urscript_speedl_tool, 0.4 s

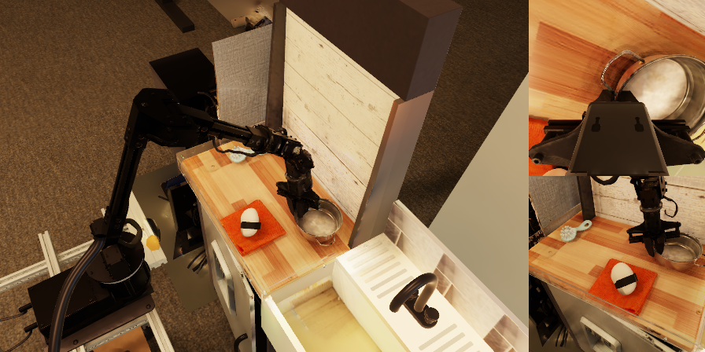R 71 725 570, 15 98 -11, 80 -18 -57, 6. Camera 748, 0 74 67, 100 0 0

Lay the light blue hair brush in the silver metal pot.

speedl(in_tool([0.004, 0.002, 0.000, -0.01, 0.01, 0.01]), a=5)
rq_move(134)
